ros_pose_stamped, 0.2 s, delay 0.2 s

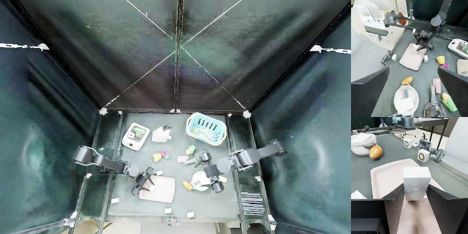R 139 -148 52, 52 73 -45, 81 -58 1, 33. L 101 124 310, 22 -74 -63, -96 -29 0, 86. Camera 175 -16 1127, -44 3 -90, 2 100 2
right_pose: {position: {x: 0.1386, y: -0.1477, z: 0.0525}, orientation: {x: -0.755, y: -0.391, z: -0.468, w: 0.239}}
right_gripper: {position: 0.0327}
left_pose: {position: {x: 0.1007, y: 0.1238, z: 0.3104}, orientation: {x: 0.725, y: -0.539, z: 0.343, w: 0.257}}
left_gripper: {position: 0.0860}

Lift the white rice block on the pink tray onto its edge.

right_pose: {position: {x: 0.1385, y: -0.1479, z: 0.0458}, orientation: {x: -0.750, y: -0.390, z: -0.477, w: 0.241}}
right_gripper: {position: 0.0000}
left_pose: {position: {x: 0.1007, y: 0.1238, z: 0.3105}, orientation: {x: 0.725, y: -0.539, z: 0.343, w: 0.257}}
